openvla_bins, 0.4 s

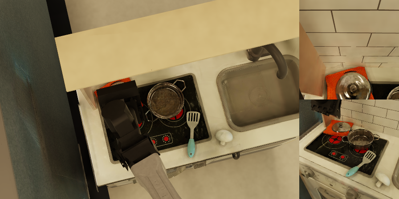R -73 16 1370, -20 -60 77, 97 -25 5, 47. Camera 1438, 0 -18 -98

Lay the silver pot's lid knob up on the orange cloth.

130 136 124 125 128 128 180
